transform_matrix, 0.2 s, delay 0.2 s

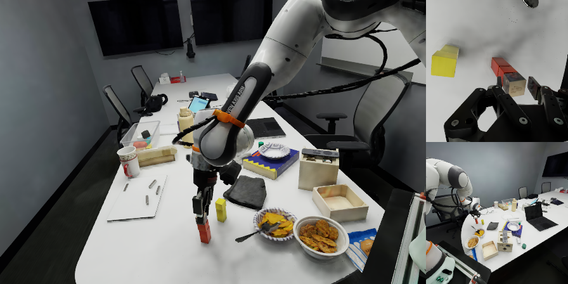R 555 222 108, -5 28 -96, -45 85 27, 49. Camera 109 562 630, 66 -62 -43, -72 -69 -10
matrix: -0.893 -0.448 -0.050 0.555 -0.443 0.852 0.279 0.222 -0.082 0.271 -0.959 0.108; gripper: 0.049

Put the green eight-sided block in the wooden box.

matrix: -0.891 -0.449 -0.067 0.546 -0.450 0.852 0.270 0.218 -0.064 0.270 -0.961 0.128; gripper: 0.054
